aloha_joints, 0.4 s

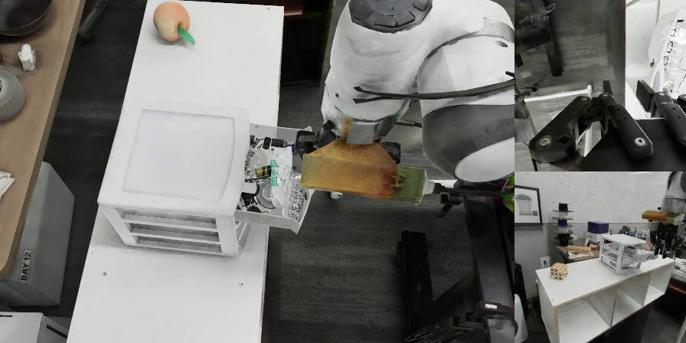R joints 15 -4 -13 -140 -4 136 98, 473 8 162, -1 -1 -100, 100 -8 -1, 38. Camera 566 360 846, 4 -45 -89, -100 -7 0
[0.254, -0.069, -0.234, -2.443, -0.062, 2.372, 1.710, 0.43]

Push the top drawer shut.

[0.243, 0.110, -0.239, -2.237, 0.018, 2.348, 1.636, 0.44]
